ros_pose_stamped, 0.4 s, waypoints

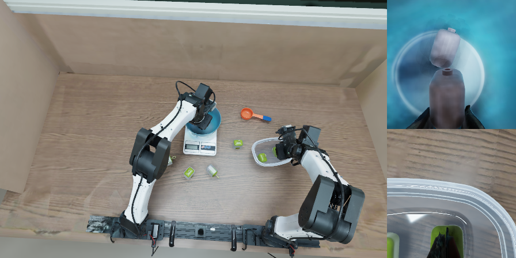R 352 -320 75, 49 14 -86, 26 -97 0, 3. L 441 23 93, 20 -19 -96, -52 -85 6, 21. Camera -18 32 928, 46 3 -89, 5 -100 0
right_pose: {position: {x: 0.3522, y: -0.3200, z: 0.0754}, orientation: {x: -0.956, y: -0.127, z: -0.263, w: 0.036}}
right_gripper: {position: 0.0028}
left_pose: {position: {x: 0.4414, y: 0.0229, z: 0.0925}, orientation: {x: 0.954, y: -0.265, z: 0.122, w: 0.065}}
left_gripper: {position: 0.0210}

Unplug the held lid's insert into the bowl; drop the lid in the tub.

right_pose: {position: {x: 0.3513, y: -0.3203, z: 0.0745}, orientation: {x: -0.957, y: -0.123, z: -0.262, w: 0.037}}
right_gripper: {position: 0.0000}
left_pose: {position: {x: 0.4459, y: 0.0319, z: 0.0887}, orientation: {x: 0.958, y: -0.256, z: 0.127, w: 0.036}}
left_gripper: {position: 0.0000}
